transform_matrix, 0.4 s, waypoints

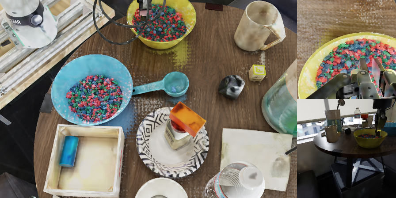R 411 140 67, 1 0 -100, -70 72 -1, 15. Camera 742 -225 567, -29 34 -89, 76 65 0
matrix: -0.717 -0.697 0.007 0.411 -0.697 0.717 -0.003 0.140 -0.003 -0.007 -1.000 0.067; gripper: 0.015

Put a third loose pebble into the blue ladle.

matrix: -0.718 -0.696 0.001 0.410 -0.696 0.718 0.001 0.142 -0.001 0.000 -1.000 0.044
